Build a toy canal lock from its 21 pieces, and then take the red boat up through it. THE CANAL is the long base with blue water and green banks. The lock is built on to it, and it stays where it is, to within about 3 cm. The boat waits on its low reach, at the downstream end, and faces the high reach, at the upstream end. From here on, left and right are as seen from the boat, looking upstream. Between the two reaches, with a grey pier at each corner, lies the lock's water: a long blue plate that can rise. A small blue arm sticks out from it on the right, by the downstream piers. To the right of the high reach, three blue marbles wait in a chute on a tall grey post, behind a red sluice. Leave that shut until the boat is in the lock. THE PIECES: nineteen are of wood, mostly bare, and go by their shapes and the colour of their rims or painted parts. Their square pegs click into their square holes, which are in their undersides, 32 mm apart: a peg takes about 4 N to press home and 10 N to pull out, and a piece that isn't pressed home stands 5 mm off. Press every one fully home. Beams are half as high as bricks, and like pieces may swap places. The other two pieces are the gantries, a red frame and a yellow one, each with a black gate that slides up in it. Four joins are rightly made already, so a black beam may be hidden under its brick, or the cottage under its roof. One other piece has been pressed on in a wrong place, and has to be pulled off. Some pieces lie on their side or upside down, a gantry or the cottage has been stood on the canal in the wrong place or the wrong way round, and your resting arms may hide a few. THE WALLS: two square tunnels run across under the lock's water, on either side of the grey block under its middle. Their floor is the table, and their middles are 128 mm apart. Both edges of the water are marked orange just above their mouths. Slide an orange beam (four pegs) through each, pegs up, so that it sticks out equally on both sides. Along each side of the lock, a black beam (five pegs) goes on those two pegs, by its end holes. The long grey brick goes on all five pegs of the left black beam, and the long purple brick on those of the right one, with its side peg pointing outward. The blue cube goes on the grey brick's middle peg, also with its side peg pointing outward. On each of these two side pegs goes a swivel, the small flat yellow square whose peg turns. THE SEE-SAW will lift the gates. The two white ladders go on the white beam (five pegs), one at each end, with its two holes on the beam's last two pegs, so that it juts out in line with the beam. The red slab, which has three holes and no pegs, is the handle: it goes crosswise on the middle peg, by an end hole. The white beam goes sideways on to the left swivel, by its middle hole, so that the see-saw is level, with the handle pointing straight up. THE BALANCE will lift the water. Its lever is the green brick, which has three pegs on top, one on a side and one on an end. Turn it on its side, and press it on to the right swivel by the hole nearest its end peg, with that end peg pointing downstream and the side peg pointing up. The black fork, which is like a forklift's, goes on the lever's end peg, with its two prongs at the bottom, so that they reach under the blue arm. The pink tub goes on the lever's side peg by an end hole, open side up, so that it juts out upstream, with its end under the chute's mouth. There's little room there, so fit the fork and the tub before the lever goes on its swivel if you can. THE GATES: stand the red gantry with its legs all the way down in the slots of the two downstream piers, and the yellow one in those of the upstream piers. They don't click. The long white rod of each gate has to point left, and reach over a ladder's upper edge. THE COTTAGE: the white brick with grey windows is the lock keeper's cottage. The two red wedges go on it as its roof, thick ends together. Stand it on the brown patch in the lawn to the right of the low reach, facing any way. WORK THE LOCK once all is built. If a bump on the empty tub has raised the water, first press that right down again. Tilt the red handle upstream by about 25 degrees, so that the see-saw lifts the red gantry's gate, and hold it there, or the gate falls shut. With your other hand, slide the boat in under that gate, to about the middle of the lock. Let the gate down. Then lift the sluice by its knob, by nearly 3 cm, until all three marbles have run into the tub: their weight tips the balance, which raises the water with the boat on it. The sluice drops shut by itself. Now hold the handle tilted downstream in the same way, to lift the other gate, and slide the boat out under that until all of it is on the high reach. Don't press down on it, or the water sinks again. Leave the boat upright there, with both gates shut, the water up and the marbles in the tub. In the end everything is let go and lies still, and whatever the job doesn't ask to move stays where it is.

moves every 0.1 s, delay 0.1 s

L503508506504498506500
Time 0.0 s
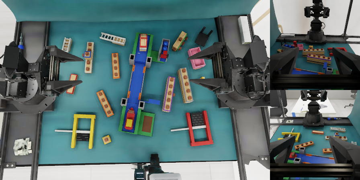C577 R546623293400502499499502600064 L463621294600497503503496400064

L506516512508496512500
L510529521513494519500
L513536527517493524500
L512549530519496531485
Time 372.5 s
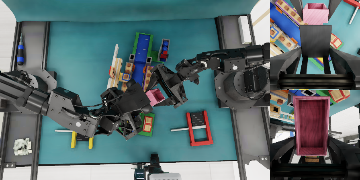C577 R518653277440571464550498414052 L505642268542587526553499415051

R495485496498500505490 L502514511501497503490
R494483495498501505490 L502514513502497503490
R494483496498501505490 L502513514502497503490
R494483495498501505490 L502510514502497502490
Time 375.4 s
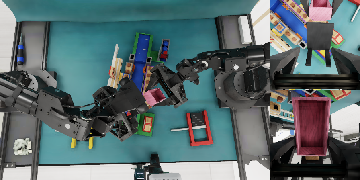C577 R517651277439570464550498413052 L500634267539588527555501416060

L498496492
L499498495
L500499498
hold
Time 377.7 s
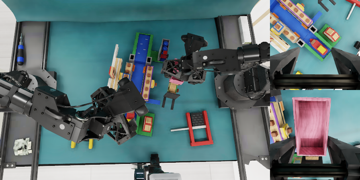C577 R546673303500599513597503477052 L500631265540588524553500415060

R484530513506494496490
R473515511503497498490
R470503509
R473499509
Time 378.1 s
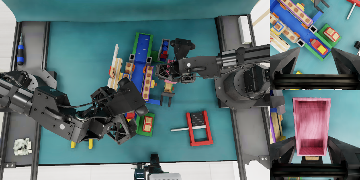C577 R539679305502599515598501481052 L500631265540588524553500415060

R484499507
R492499505
R497498505
R498498504
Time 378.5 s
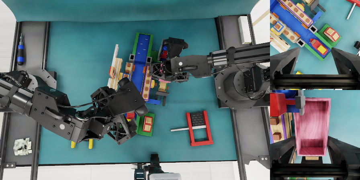C577 R536679305502599516598501481052 L500631265540588524553500415060

R498498504
R498498504
R499499503
hold
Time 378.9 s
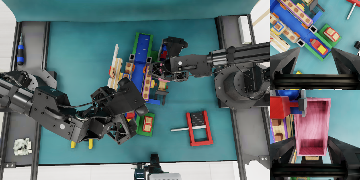C577 R536679306502599516598501481052 L500631265540588524553500415060

hold
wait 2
R497500501
R494500503
R495500503
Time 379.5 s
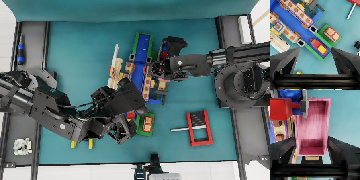C577 R535679307502599517598501481052 L500631265540588525553500415060

R497500501
hold
hold
hold
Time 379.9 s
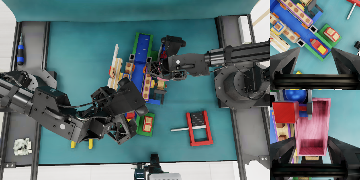C577 R534679307502599517598501481052 L500631265540588525553500415060

hold
R499500500
hold
R498500500
R498500500
R498500500
hold
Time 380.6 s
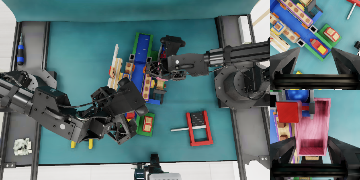C577 R534679307502599517598501481052 L500631265540588525553500415060

R498500500
hold
R498500500
hold
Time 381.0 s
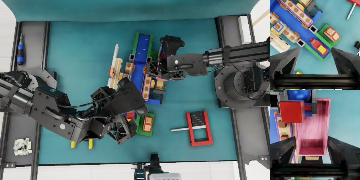C577 R533679307502599517598501481052 L500631265540588525553500415060

hold
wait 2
R497500500
R494501501
R492502501
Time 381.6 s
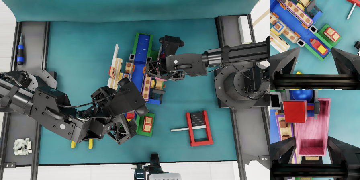C577 R532679307502599517598501481052 L500631265540588525553500415060

R492501502499499501490
R491501502
R490501502
R491501502500501502490
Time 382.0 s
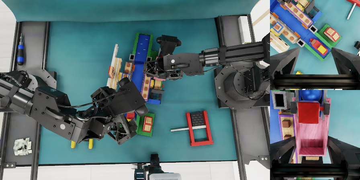C577 R530679308502599516598501483052 L500631265540588525553500415060

R493500501
R494500501
R494500501
R493500501500500503490
R494500501500500503490
R498500500500501502490
R502501499500501500490
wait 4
R500500500500500501514
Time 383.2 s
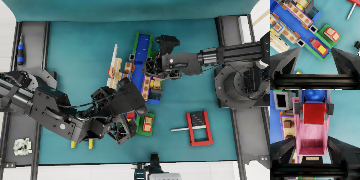C577 R530679308503599516598500482052 L500631265540588525553500415060

R500500500500500500512
R500495499500500500508
R501488498
R500479496
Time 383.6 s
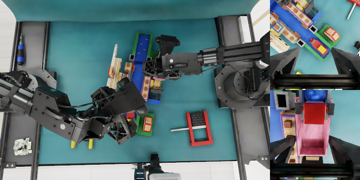C577 R530679308504599516598500482062 L500631265540588525553500415060

R498471496
R496469494
R496472494
R497480495
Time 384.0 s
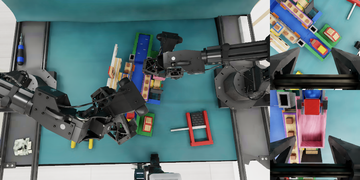C577 R530671307504599516598499481062 L500631265540588525553500415060

R497487496
R497491497
R498492498
R498493497
